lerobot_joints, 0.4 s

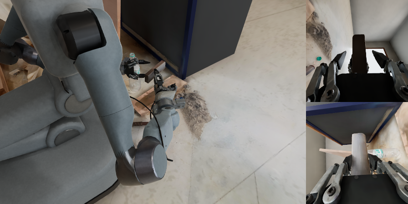R joints -66 50 -13 90 105 -27 -35, 351 14 303, 40 92 1, -2 2 -100, 49. L joints 100 -71 -16 -104 -90 11 27, 344 58 305, 85 -53 -3, 2 -2 100, 80. Camera -120 -661 993, 38 56 -74, 83 -56 0
{"right_j1.pos": -66.1, "right_j2.pos": 49.6, "right_j3.pos": -12.6, "right_j4.pos": 89.7, "right_j5.pos": 105.1, "right_j6.pos": -26.6, "right_j7.pos": -34.5, "right_grip.pos": 48, "left_j1.pos": 100.1, "left_j2.pos": -70.6, "left_j3.pos": -16.2, "left_j4.pos": -104.0, "left_j5.pos": -90.2, "left_j6.pos": 10.6, "left_j7.pos": 27.0, "left_grip.pos": 79}

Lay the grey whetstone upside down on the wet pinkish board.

{"right_j1.pos": -63.8, "right_j2.pos": 47.8, "right_j3.pos": -16.5, "right_j4.pos": 89.7, "right_j5.pos": 107.2, "right_j6.pos": -24.3, "right_j7.pos": -35.3, "right_grip.pos": 6, "left_j1.pos": 94.1, "left_j2.pos": -72.5, "left_j3.pos": -13.5, "left_j4.pos": -101.9, "left_j5.pos": -90.4, "left_j6.pos": 9.8, "left_j7.pos": 23.1, "left_grip.pos": 78}
